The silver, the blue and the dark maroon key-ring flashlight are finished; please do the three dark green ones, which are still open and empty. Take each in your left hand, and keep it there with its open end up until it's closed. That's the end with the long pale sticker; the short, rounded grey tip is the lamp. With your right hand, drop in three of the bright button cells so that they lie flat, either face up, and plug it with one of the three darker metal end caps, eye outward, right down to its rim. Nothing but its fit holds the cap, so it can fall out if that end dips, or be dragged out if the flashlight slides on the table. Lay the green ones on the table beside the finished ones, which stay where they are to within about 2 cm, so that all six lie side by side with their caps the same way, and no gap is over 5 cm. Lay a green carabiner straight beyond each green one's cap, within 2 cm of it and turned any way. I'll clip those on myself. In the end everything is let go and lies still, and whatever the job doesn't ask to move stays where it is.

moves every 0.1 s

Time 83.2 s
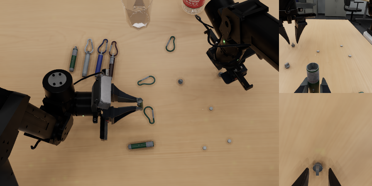C569 R539713342501600500545500411020 L489698317600508501501499400012

R500504500
R500503500
R500503500
R500503500
hold
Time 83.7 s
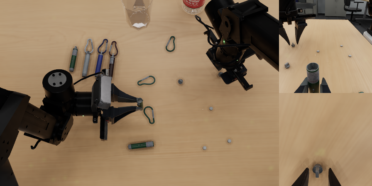C569 R539714342500600500545500411020 L489698317600508501501499400012

hold
hold
hold
R500500500500500500479
R500500500500500500479
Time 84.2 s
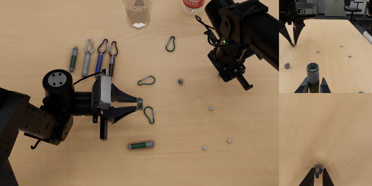C569 R539714342500600500546500411005 L489698317600508501501499400012

R500500500500500500492
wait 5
R500499500
R500498500
R499484500
R499470499
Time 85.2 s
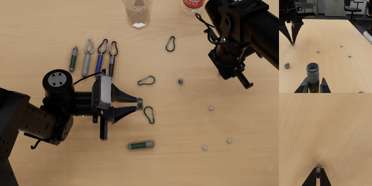C569 R539711342500600500546500411002 L489698317600508501501499400012

R489453493500503501498
R479441486499506503498
R461442477498511505498
R450449470496515506498
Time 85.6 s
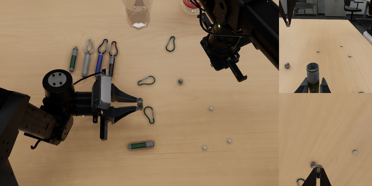C569 R528691338495600500539502408002 L489698317600508501501499400012

R442468467495517507498
R442483468495518507498
R442494470496519507498
R441498472497520507498
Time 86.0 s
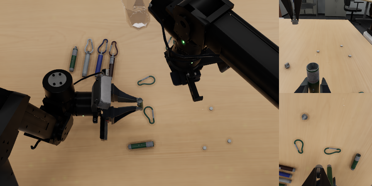C569 R505684326487599498520500402002 L489698317600508501501499400012

R445499476498518507498
R449499480499517507498
R467500488500513505498
R480502493500508503498
